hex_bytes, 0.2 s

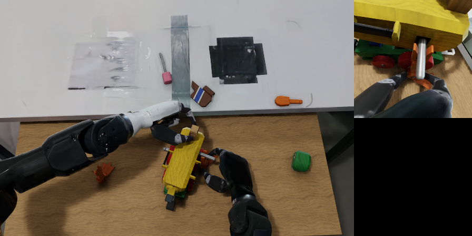R 72 945 304, -62 73 29, 27 -15 95, 24, tips 0 104 169, 1 146 186, -13 98 116, -31 103 119, -51 105 116. L 37 822 340, 87 37 -32, 34 0 94, 20, tips 37 94 173, 37 133 183, 37 94 119, 53 96 115, 70 102 112. Camera 905, 0 91 42, 100 0 0

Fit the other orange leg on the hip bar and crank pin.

7F58067F77E5801807FFF800800800800800800800800800800800800800800800800800800800800800FFF800800800800800800800800800800800800800800800
